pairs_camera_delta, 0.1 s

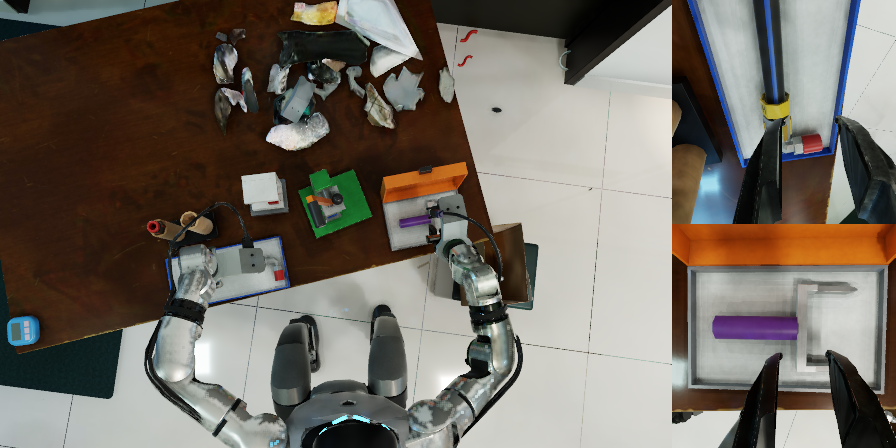R 221 3 1128, -14 -46 88, 98 -18 6, 26. L -250 110 1096, -1 25 97, 19 95 -24, 30. Camera 1189, 0 -10 -99

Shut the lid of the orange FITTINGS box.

R: position x=-3 y=-7 z=-14 rotation rx=+1.9 ry=-0.5 rz=+0.0 grip=+5 | L: position x=+0 y=+0 z=+0 grip=+1
